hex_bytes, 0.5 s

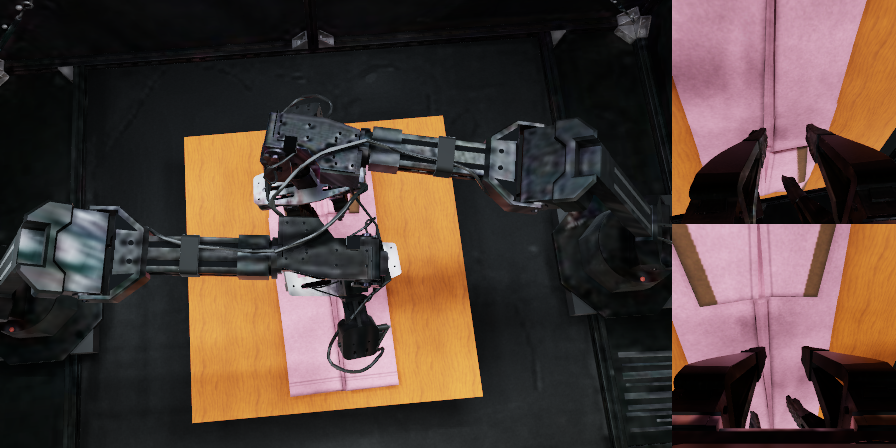R -15 887 246, 25 95 -17, 97 -23 11, 26. L -15 887 168, -22 97 13, -96 -18 -22, 28. Camera 1051, 0 97 26, 100 0 0

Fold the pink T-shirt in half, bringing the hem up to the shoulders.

7C3A1778F81F7FA80D0069768587978A592A52B44B
